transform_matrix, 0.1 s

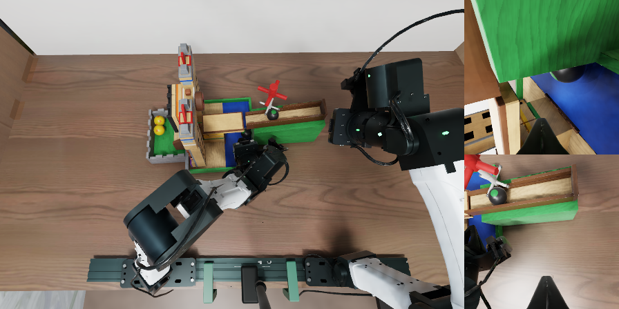R 311 -184 299, 49 10 -87, -2 -99 -12, 0. L 372 19 76, 86 17 -47, -46 -11 -88, 0. Camera 60 37 806, 34 2 -94, 0 -100 -2
right matrix: 0.872 -0.019 0.489 0.311 -0.077 -0.992 0.099 -0.184 0.483 -0.124 -0.867 0.299; gripper: 0.000
left matrix: 0.201 -0.461 0.864 0.372 -0.980 -0.106 0.171 0.019 0.012 -0.881 -0.473 0.076; gripper: 0.000

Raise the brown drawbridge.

right matrix: 0.879 -0.014 0.476 0.312 -0.071 -0.992 0.101 -0.184 0.471 -0.122 -0.873 0.293
left matrix: 0.201 -0.462 0.864 0.386 -0.980 -0.107 0.171 0.023 0.014 -0.881 -0.474 0.068
